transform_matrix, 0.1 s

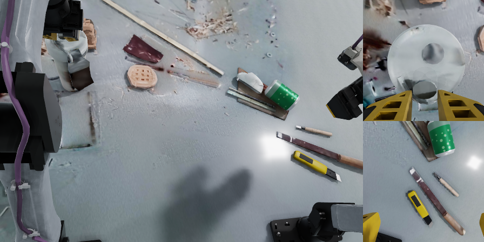R 261 -336 263, 31 -3 -95, 47 -86 18, 92. L 437 293 212, 24 -1 -97, -2 -100 1, 20. Camera -26 197 697, 44 -26 -86, -12 -97 23
right matrix: 0.826 0.469 0.314 0.261 0.503 -0.864 -0.031 -0.336 0.256 0.183 -0.949 0.263; gripper: 0.092
left matrix: 0.969 -0.025 0.244 0.437 -0.022 -1.000 -0.015 0.293 0.244 0.009 -0.970 0.212; gripper: 0.020

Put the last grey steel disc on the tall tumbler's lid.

right matrix: 0.825 0.470 0.315 0.261 0.504 -0.863 -0.032 -0.336 0.257 0.185 -0.949 0.263; gripper: 0.093
left matrix: 0.968 -0.026 0.248 0.442 -0.024 -1.000 -0.012 0.294 0.249 0.005 -0.969 0.207; gripper: 0.000
